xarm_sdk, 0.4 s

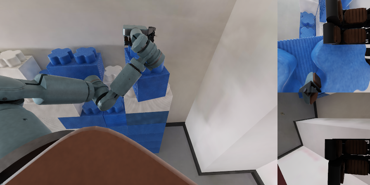R 385 -329 975, 50 5 -87, -87 9 -49, 144, tips -80 -43 124, -125 -203 92, -100 -217 87, -14 -81 61, 5 -92 52. L 587 420 1165, -5 -7 -100, 46 89 -8, 108, tips -72 58 116, -105 188 105, -75 189 107, -12 82 61, 8 92 53. Base. Head 36 45. Camera 48 33 1490, 57 43 -70, 59 -81 -1
right.set_servo_cartesian([385.5, -328.5, 975.3, -150.4, 4.9, -93.1])
right.set_gripper_position(847)
right.move_thumb(-79.5, -42.6, 123.9)
right.move_index(-125.1, -203.4, 92.1)
right.move_middle(-100.2, -216.6, 86.7)
right.move_ring(-14.1, -81.3, 61.1)
right.move_little(5.4, -91.6, 52.4)
left.set_servo_cartesian([586.8, 420.3, 1165.2, -175.3, -0.6, 152.8])
left.set_gripper_position(626)
left.move_thumb(-71.5, 58.4, 115.9)
left.move_index(-105.5, 187.7, 104.9)
left.move_middle(-75.4, 188.8, 107.1)
left.move_ring(-12.1, 82.5, 61.4)
left.move_little(8.4, 91.7, 53.2)
base.move(0.0, 0.0, 0.0)
head.move(36.0, 45.0)

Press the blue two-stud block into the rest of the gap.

right.set_servo_cartesian([385.6, -328.6, 975.5, -150.4, 5.0, -93.3])
right.set_gripper_position(848)
right.move_index(-124.9, -203.1, 92.4)
right.move_middle(-100.1, -216.4, 86.9)
right.move_ring(-14.1, -81.5, 61.6)
right.move_little(5.4, -91.7, 52.7)
left.set_servo_cartesian([568.4, 430.0, 1165.7, -175.0, -0.6, 158.6])
left.set_gripper_position(379)
left.move_thumb(-71.7, 58.3, 116.0)
left.move_ring(-12.1, 82.3, 61.0)
left.move_little(8.4, 91.6, 52.8)
head.move(35.8, 44.9)
